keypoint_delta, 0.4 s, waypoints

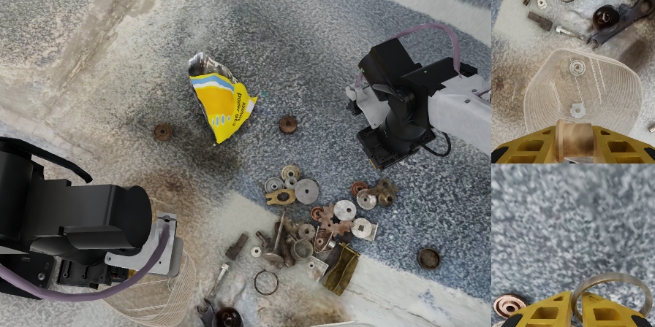R 228 809 312, 1 100 3, 88 -2 48, 5. L -144 647 114, 29 96 -4, -11 -1 -99, 20. Camera 842, 0 94 34, 100 0 0

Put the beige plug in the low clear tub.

R505518497506501491497502486 L491523492504500521499500481
